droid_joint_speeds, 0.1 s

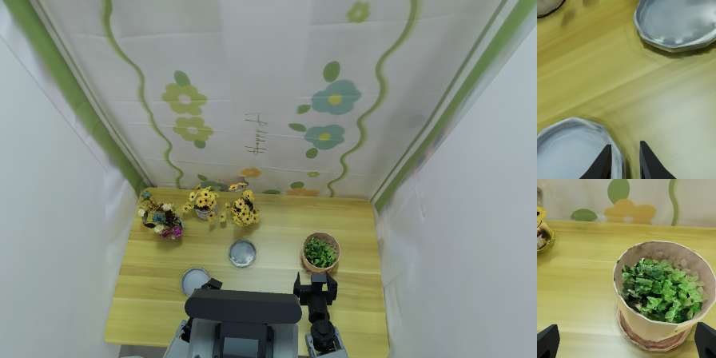R joints 45 -16 8 143 -12 -32 -15, 337 -185 206, 89 6 -44, 7 -100 0, 89. L joints -43 14 -11 -126 -14 30 -1, 323 167 49, 80 -8 -60, -31 -90 -30, 18. Camera 64 -33 1323, 49 1 -87, 5 -100 2

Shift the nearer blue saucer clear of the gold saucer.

[0.00, 0.00, 0.00, 0.00, 0.00, 0.00, 0.00, 0.00, 0.21, -0.08, 0.05, 0.08, 0.17, 0.08, 0.08, 0.78]
